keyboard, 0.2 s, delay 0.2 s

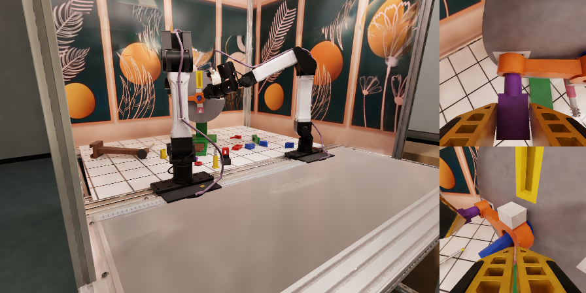R -69 67 1195, -68 25 68, 71 0 71, 0. L -198 75 1178, -1 74 67, 100 1 1, 30. Camera 328, 0 26 96, 100 0 0

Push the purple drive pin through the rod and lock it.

R> f1 L> x11
